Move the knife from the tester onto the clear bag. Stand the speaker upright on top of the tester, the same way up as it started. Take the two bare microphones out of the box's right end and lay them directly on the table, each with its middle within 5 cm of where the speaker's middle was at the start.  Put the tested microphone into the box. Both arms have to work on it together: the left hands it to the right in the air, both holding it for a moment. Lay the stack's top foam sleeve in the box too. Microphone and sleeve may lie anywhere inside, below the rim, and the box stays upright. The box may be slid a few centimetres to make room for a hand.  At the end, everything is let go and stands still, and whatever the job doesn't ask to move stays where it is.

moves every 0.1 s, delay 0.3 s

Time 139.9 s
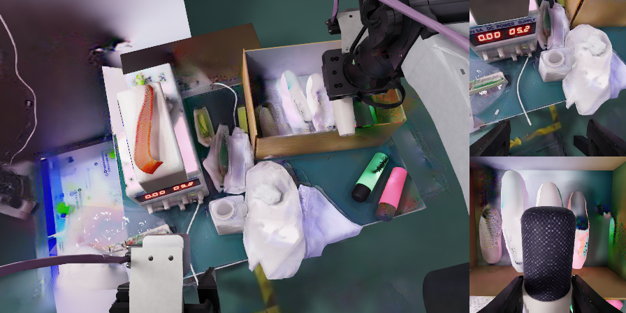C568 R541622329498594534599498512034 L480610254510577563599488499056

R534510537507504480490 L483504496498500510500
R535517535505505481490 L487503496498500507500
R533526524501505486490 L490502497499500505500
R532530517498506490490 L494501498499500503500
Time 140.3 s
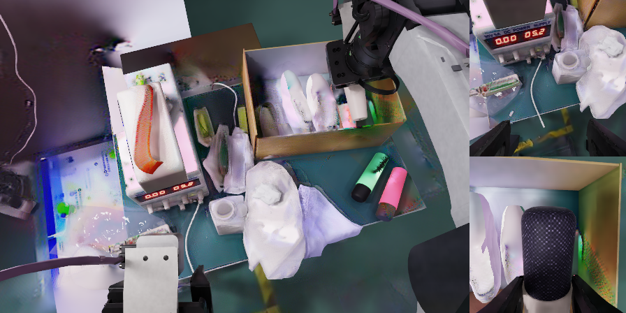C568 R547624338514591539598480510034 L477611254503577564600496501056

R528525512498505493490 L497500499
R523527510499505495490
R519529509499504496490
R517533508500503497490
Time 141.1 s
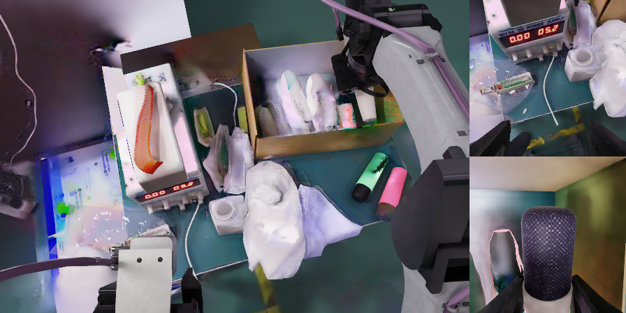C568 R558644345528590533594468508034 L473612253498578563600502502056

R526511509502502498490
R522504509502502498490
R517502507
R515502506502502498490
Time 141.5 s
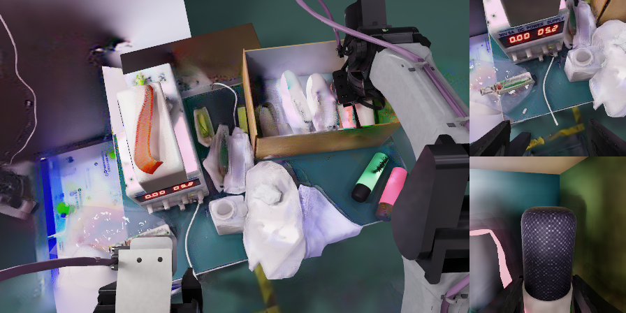C568 R563654345529591530594467508034 L473611253498578563600502502056

R516501506502502498490
R518500506502503498490
R519500507502503498490
R520500507502503498490
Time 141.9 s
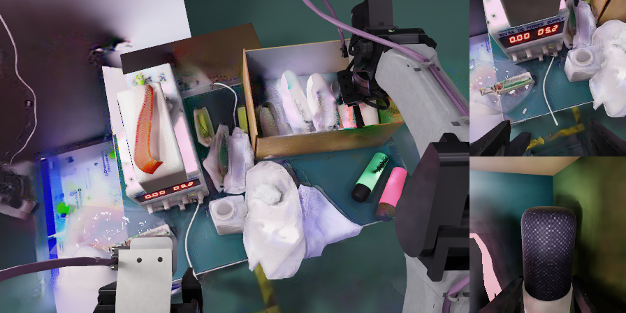C568 R564655345528591530594468509034 L473611253498578563600502502056

R521500507502504497490
R523499507502504497490
R524499507503504497490
R524499507503504497490
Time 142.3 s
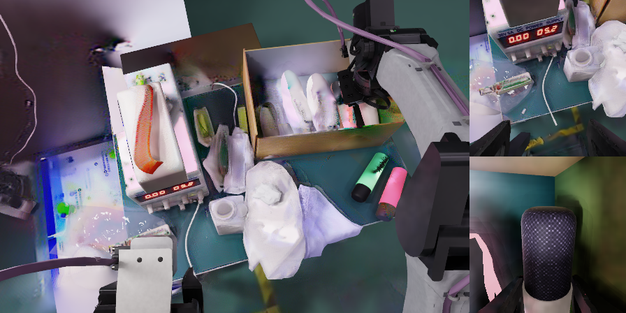C568 R564655345527591530594469510034 L474611253498578563600501502056

R524499506503505496490
R523502506501506496490
R522504505499507495490
R521507505498507495490
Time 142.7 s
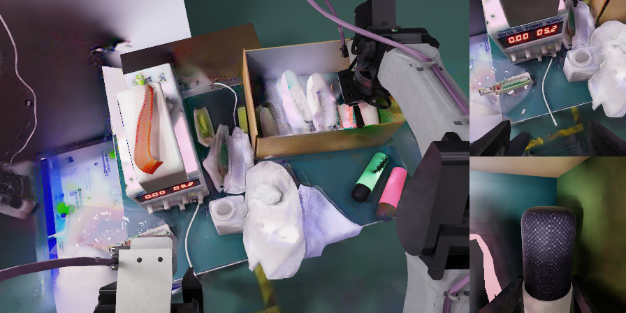C568 R564655346526592531595470511034 L474611253498578563600501502056

R521507502497507495490
R520508499497507495490
R520509498497507495490
R520508497497507496490
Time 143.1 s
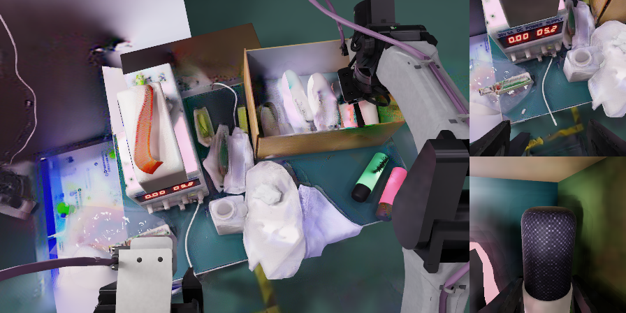C568 R564656347526592530595470511034 L474611253498578563600501501056

R519507497498507496490
R519507497498507496490
R519507497498507496490
R519507497498507496490
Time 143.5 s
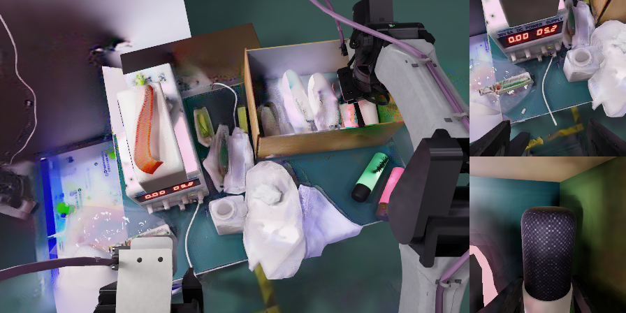C568 R565657347526592528595470511034 L474611253498578563600501501056

R519507497498506496490
R519507497499506495490
R518507497499505495490
R517507497499504496490
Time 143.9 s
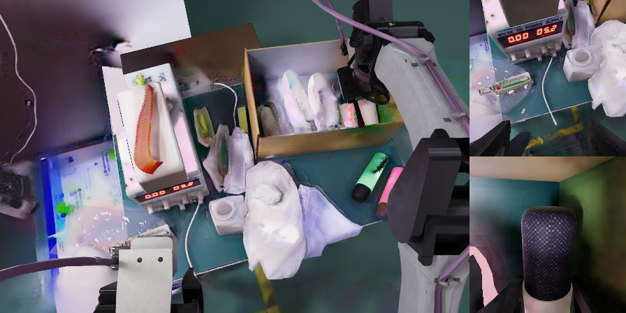C568 R565657348526593527595470510034 L474611253498578563600501501056

R514506497499503497490
R509505497
R505505497
R502505497
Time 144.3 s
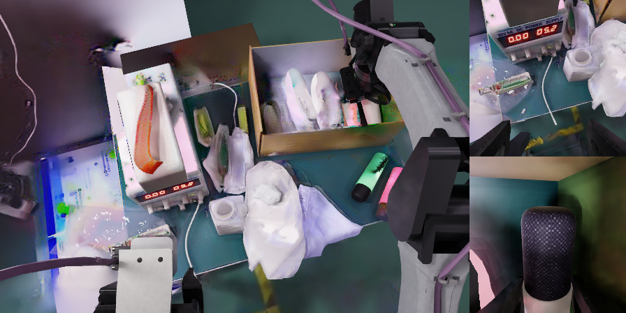C568 R567657348530591527594467507034 L474611253498578563600501501056

R500504497
R499504497
R497502498
R496498500
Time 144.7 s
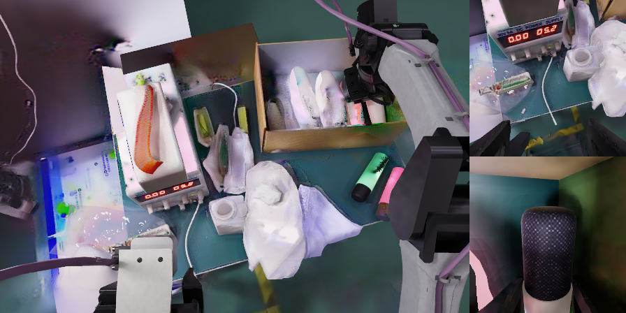C568 R570658347533591526593465506034 L474611253498578563600501501056

R496499500
R496499500
R496499500
R496499500
R496499500
R497499500
R497499500
R497499500
R497499500500499501514
R497499500500499501510
R497499500500499501509
R500496501
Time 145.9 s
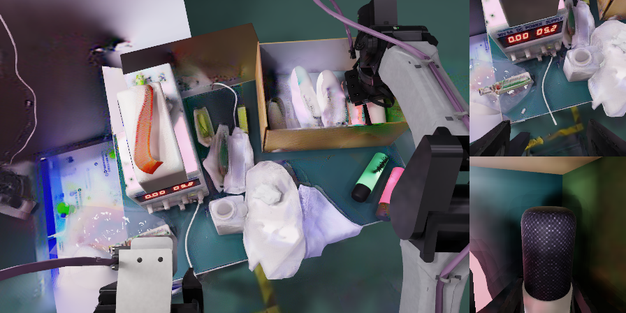C568 R570659347533591525593465506034 L474611253498578563600501501056

R500495502
R500495502
R497487500
R495479497
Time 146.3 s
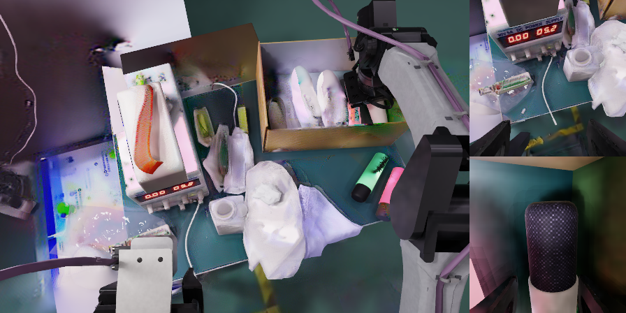C568 R569660346531592524594467506044 L474611253498578563600501501056

R488460492
R482441487
R475423484505502500500
R477433491507502501500
R473432490509502501500
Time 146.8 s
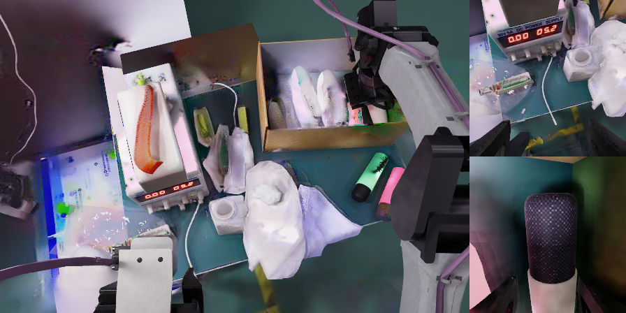C568 R569658344532592522594466507044 L474611253498578563600501501056

R468447488507503503500
R462456484505503504500
R459463484505503505500
R455471484504502507505
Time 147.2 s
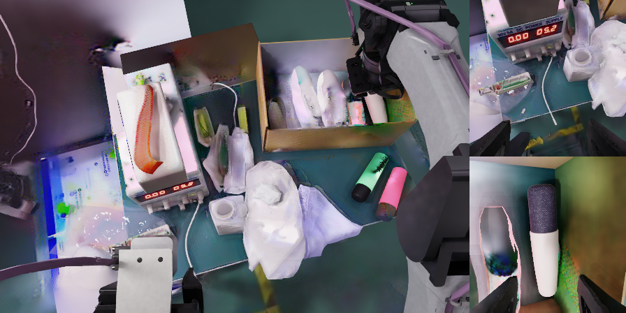C568 R565641340532591525594466504044 L474611253498578563600501501056

R453479482502503508505
R451486479500503510500
R459490483500502509500
R458491482500502509500
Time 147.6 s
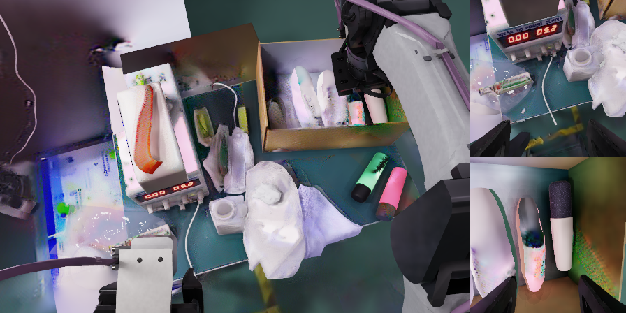C568 R554632337531591527595468502047 L474611253498578563600501501056

R456488481500502510500
R450487479500502511500
R457487482501501510500
R456487481501501510508
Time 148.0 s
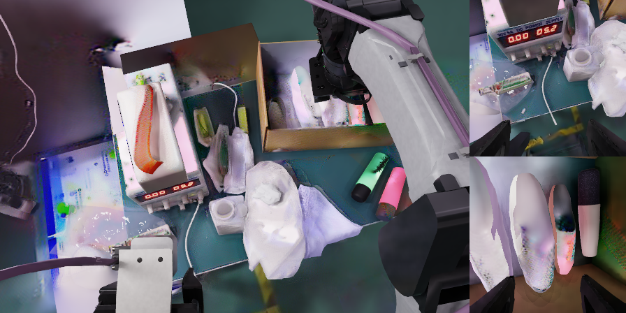C568 R544632332526593525596473500048 L474611253498578563600501501056

R456488480500502510508
R451487479500502511500
R458488482500501510500
R456487481500501510500
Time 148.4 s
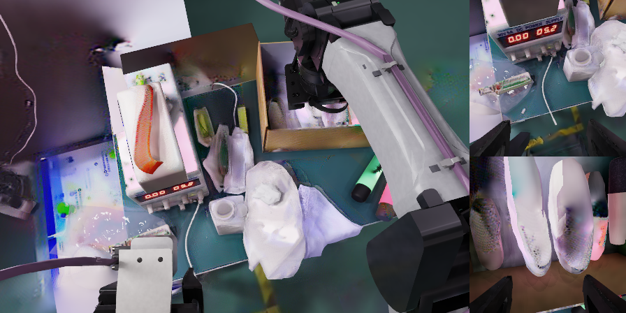C568 R532631328520595524598479500054 L474611253498578563600501501056

R456486480500502511500
R451486478499502511500
R458486482500502510500
R457490482500502510506
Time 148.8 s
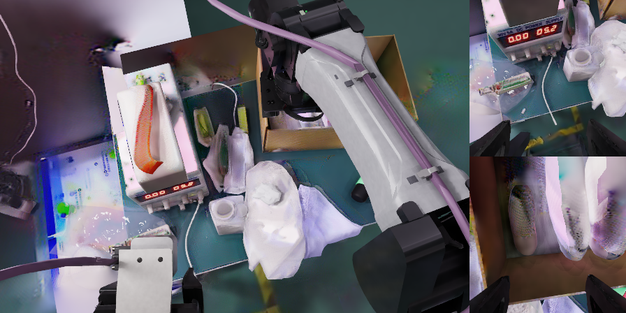C568 R521631324515596522599485499056 L474611253498578563600501501056

R458494484499502510506
R457497484499502510500
R461505486498501508500
R468511489497501507500
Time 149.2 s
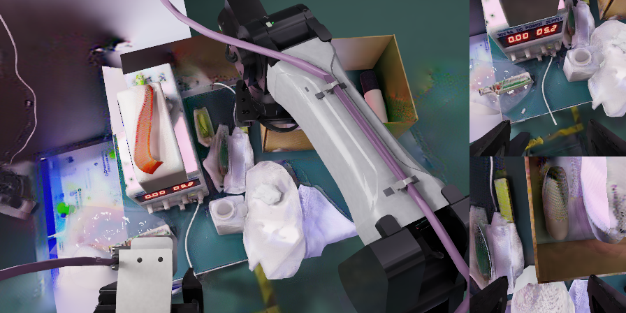C568 R511632319509598520600491498060 L474611253498578563600501501056

R476515493497501505500
R480519494496501504500
R481521493496500503500
R481520493496499502500
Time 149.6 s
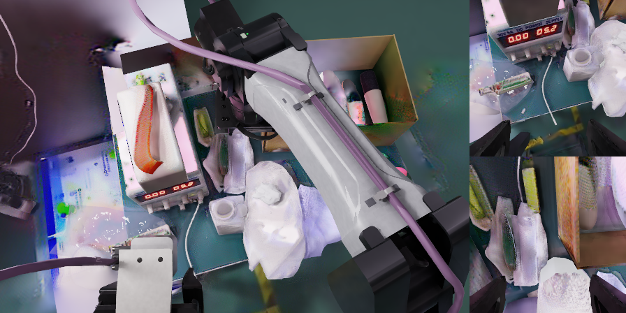C568 R503632316504598519600496497061 L474611253498578563600501501056

R482518493497499502500
R482516494497499503500
R483515494497500503500
R483515494497500503500
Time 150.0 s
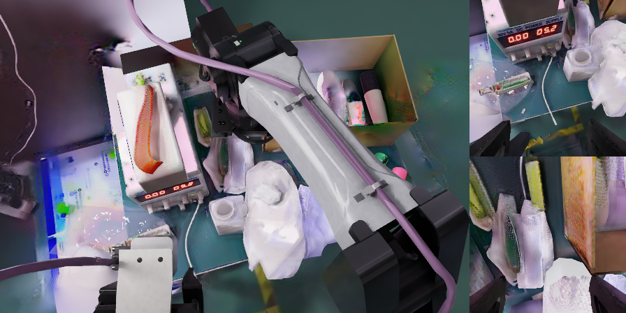C568 R501636315504598517600497496061 L474611253498578563600501501056

R484513494497499502500
R486512494497499502500
R487510494497499502500
R488508494497499502500
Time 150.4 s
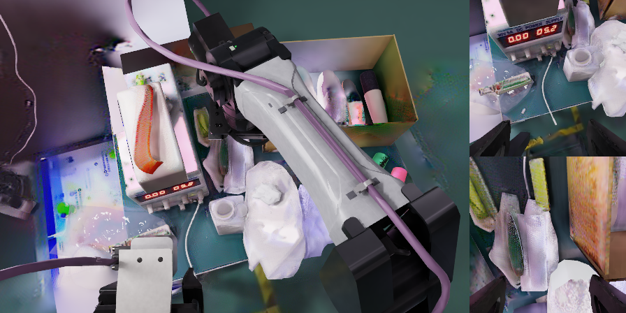C568 R499638315503599517600497496061 L474611253498578563600501501056

R488507494498499502500
R488507494498499502500
R489507495
R493505497
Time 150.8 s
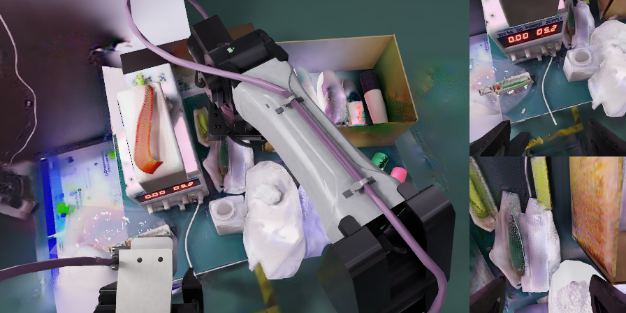C568 R499639315503599516600497496061 L474611253498578563600501501056

R497503498
hold
hold
hold
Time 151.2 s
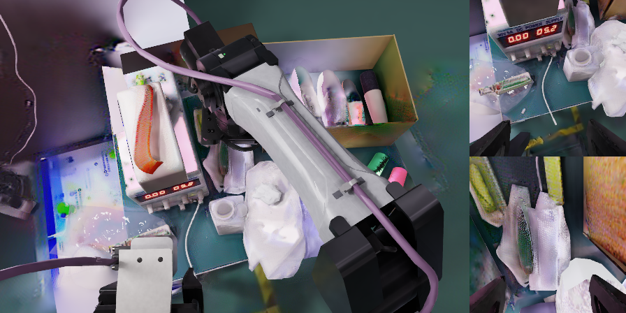C568 R496641314501599515600499497061 L474611253498578563600501501056

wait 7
R501511506497498498488
R501520509494497497488
R500522510494497496493
R501524507493496496490
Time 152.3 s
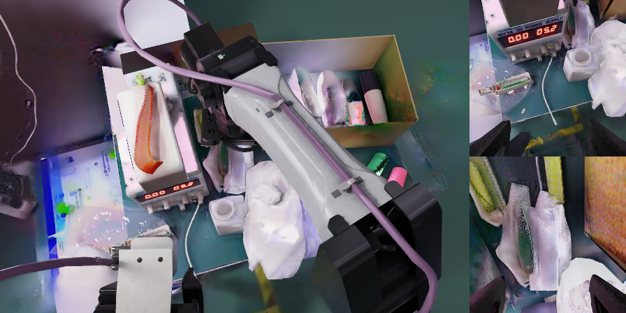C568 R496641314501599514600499497059 L474611253498578563600501501056

R504519504493496497490
R504514505495497498494
R504513504495497498500
R503512502496497498500
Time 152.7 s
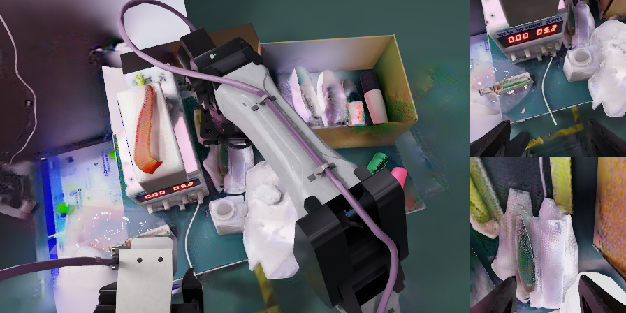C568 R494649317504599509600496499043 L474611253498578563600501501056

R502511501497497499500
R503510500498498499500
R503510500
R503513500
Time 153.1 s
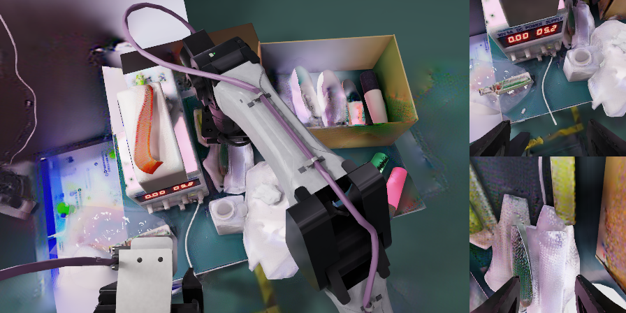C568 R495653318505600506600495500040 L474611253498578563600501501056

R503512500
R502509501
R502506501
R502505500
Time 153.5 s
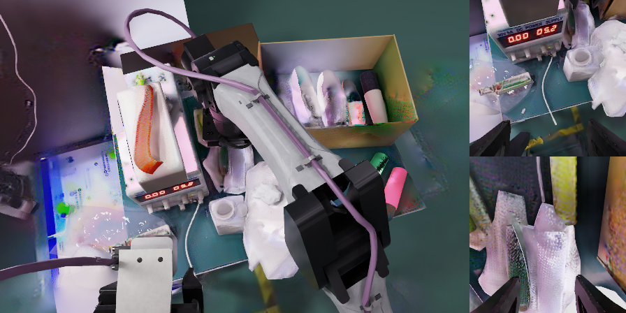C568 R495655317506600505600494501040 L474611253498578563600501501056

R502505500
R503505500
R503504500
R502504500
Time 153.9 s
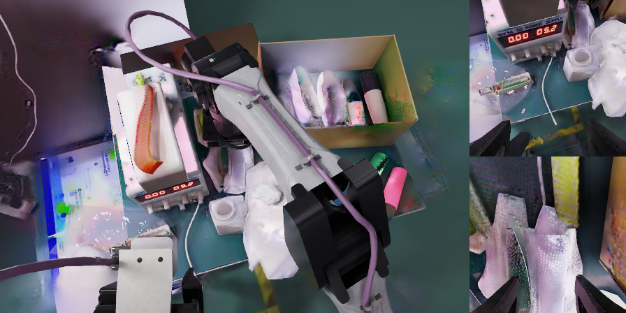C568 R495655318506600506600494501040 L474611253498578563600501501056

R501504499
R500503500
hold
hold
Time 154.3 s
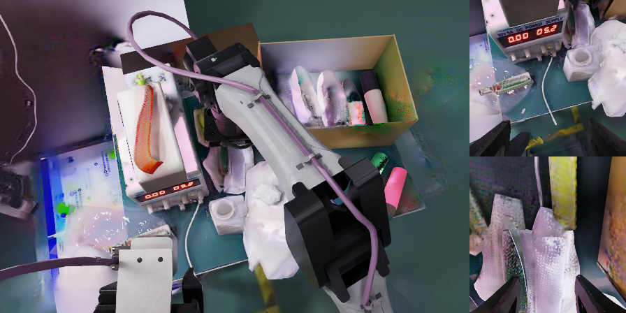C568 R495656318506600505600494502040 L474611253498578563600501501056

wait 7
R501500500
R502502500
R502505500
R503507499
R503505499
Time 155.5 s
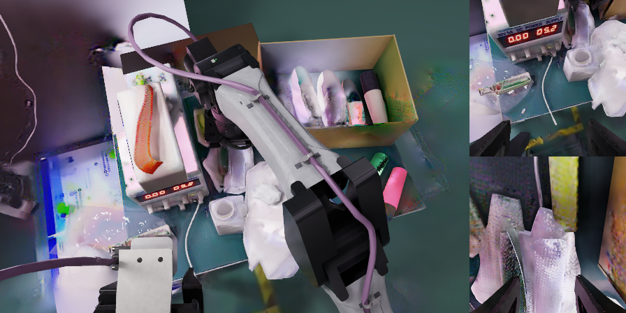C568 R495657318506600505600494502040 L474611253498578563600501501056

R503505498
R503506498
R503506498
R502505498
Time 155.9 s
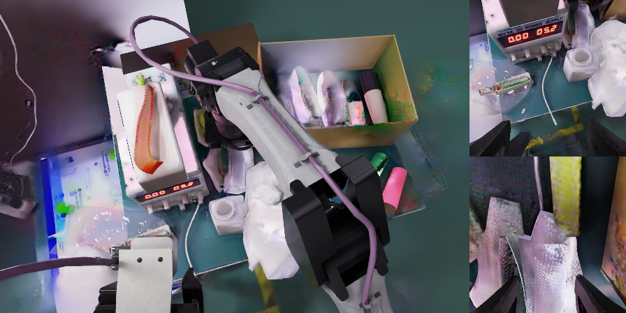C568 R495658318506600505600494502040 L474611253498578563600501501056

R503504498
R503503497
R503501498
R503501498
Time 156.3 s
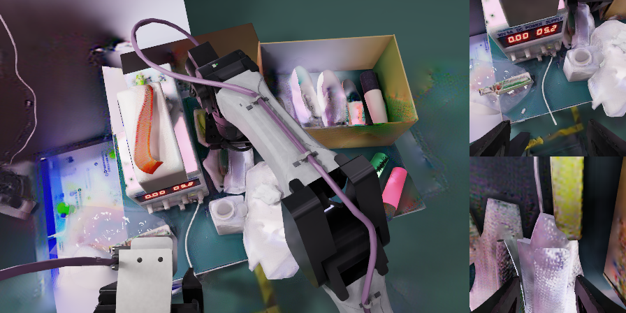C568 R495660318506600505600494502040 L474611253498578563600501501056

R503501497
R503501497
R502500498499500499495
R501498499499500500495
R501497500500500500495
R500497500500500500495
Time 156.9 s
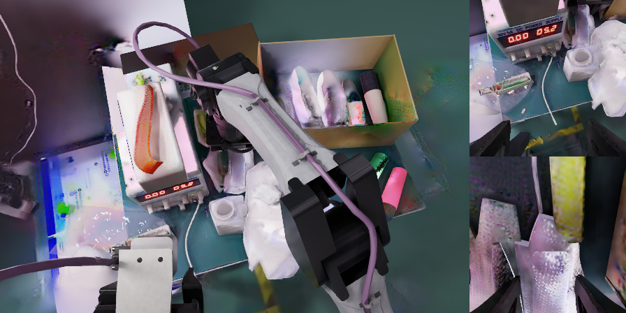C568 R496661318506600505600494502039 L474611253498578563600501501056

R500497500500500500495
R499497500500500500495
R499497500500500500495
R499497501500500500495
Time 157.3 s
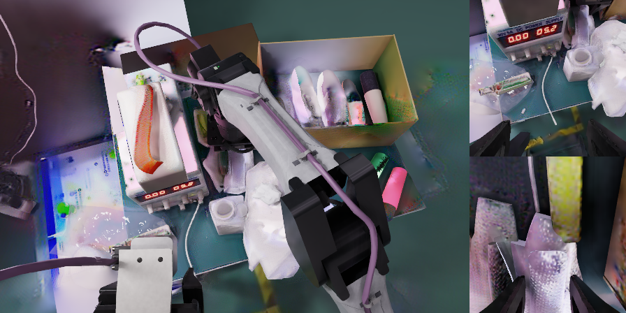C568 R496661318506600505600493502031 L474611253498578563600501501056

R499498501500500500495
R499500501500500500495
R500502500500500500495
R500504499500500500508
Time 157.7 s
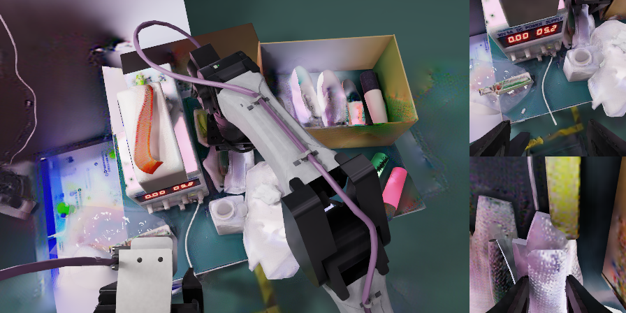C568 R496660318507600504600493502026 L474611253498578563600501501056

R500503499
R500503499
R500503499
R500502499
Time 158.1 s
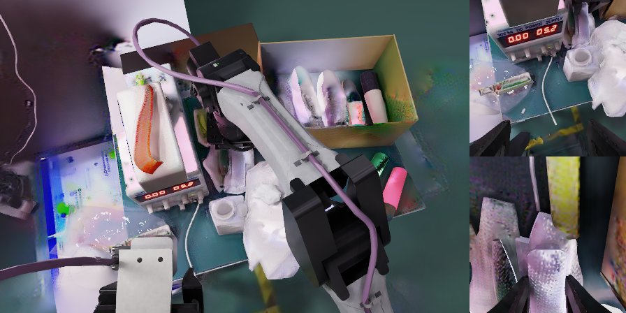C568 R496660318506600505600494502025 L474611253498578563600501501056

hold
R500497499
R500492500
R500475500504500501500
